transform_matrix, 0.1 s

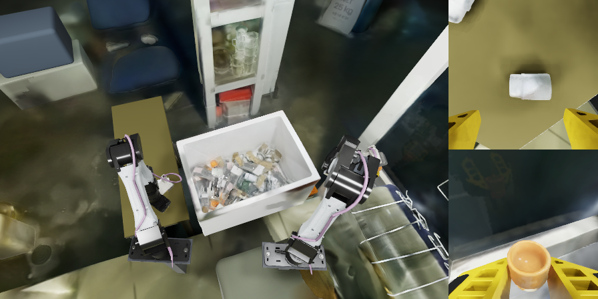R 309 -540 399, 5 -94 -32, -100 -4 -2, 28. L 248 330 110, 8 7 -99, -52 -85 -10, 72. Camera -157 3 1281, 51 2 -86, 4 -100 0
right matrix: -0.005 -0.999 0.049 0.309 -0.325 -0.044 -0.945 -0.540 0.946 -0.021 -0.325 0.399; gripper: 0.028
left matrix: 0.849 -0.522 0.084 0.248 -0.528 -0.847 0.068 0.330 0.036 -0.102 -0.994 0.110; gripper: 0.072

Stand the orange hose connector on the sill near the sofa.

right matrix: -0.007 -0.999 0.041 0.308 -0.319 -0.037 -0.947 -0.540 0.948 -0.020 -0.318 0.399; gripper: 0.022
left matrix: 0.850 -0.523 0.067 0.242 -0.527 -0.848 0.060 0.328 0.025 -0.086 -0.996 0.109; gripper: 0.074
